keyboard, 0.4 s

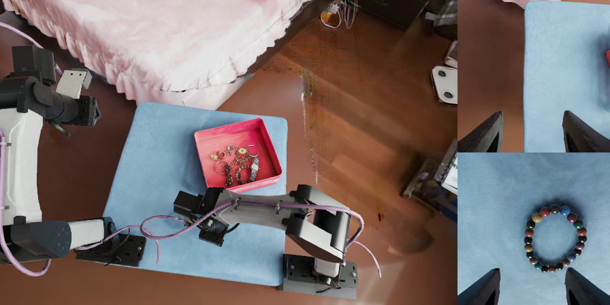R -14 861 184, 3 100 -1, 33 0 94, 48. L -343 597 417, 6 88 47, 100 -2 -9, 45. Camera 908, 2 89 46, 100 -2 0

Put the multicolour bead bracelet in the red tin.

R> d1 r1 w1
